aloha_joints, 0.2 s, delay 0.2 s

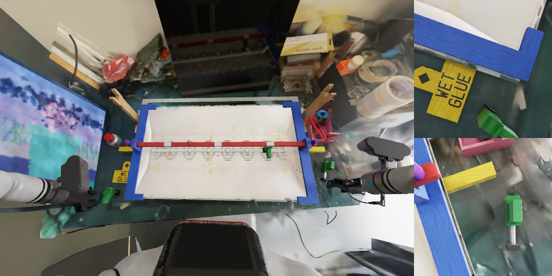R joints -1 61 -92 -107 -106 -91 212, 199 -418 107, 0 0 -100, -31 -95 0, 40. L joints 10 -47 92 110 94 86 -126, 145 438 137, -8 3 -100, -95 -31 7, 36. Camera 146 -4 750, 35 6 -94, 2 -100 -6
[0.167, -0.813, 1.613, 1.915, 1.635, 1.505, -2.194, 0.55, -0.017, 1.062, -1.601, -1.860, -1.845, -1.588, 3.701, 0.60]

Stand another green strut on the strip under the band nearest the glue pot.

[0.237, -0.828, 1.571, 1.931, 1.647, 1.499, -2.660, 0.55, -0.025, 1.066, -1.602, -1.854, -1.850, -1.582, 3.697, 0.62]
